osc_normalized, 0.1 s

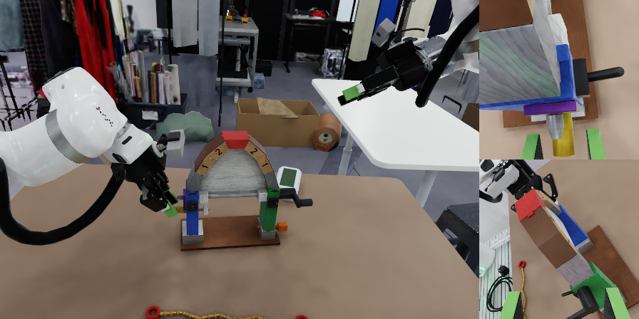R 603 -237 360, -10 89 -44, 85 -16 -51, 60. L 503 140 117, 11 -49 -87, -99 -11 -6, 35. Camera -115 16 593, 87 -3 -49, -1 -100 6

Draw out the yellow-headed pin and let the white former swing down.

[0.000, 0.000, 0.000, 0.000, 0.000, 0.000, -0.37, 0.001, -0.002, -0.004, 0.000, 0.000, 0.000, 0.18]
